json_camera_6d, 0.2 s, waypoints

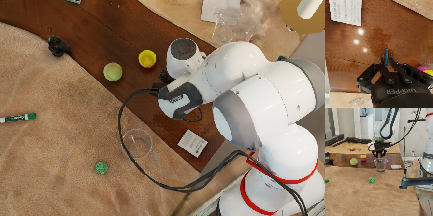R 56 -62 1450, 1 28 96, -91 -39 12, 30. Camera 1393, 0 -28 -96
{"arm": {"position": [0.056, -0.062, 1.450], "rotation": [-0.404, 0.879, -0.252, -0.915, -0.387, 0.117], "gripper": 0.030}}

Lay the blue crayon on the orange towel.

{"arm": {"position": [0.056, -0.061, 1.451], "rotation": [-0.403, 0.879, -0.254, -0.915, -0.385, 0.119], "gripper": 0.030}}
